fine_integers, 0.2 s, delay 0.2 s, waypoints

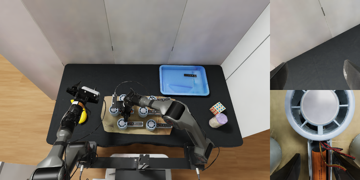R 242 104 26, 1 20 -98, 100 -1 0, 42. L 306 292 245, 93 -10 -34, -23 -90 -38, 78. Camera -110 30 1013, 46 1 -89, 2 -100 0
24172,10356,2578,-21317,-21014,-2197,4172,30598,29182,24546,-23566,6252,-16887,7839

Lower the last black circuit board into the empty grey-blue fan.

24700,9355,8013,-21270,-21046,-2098,4178,30556,24605,19040,-23887,11243,-16300,7696
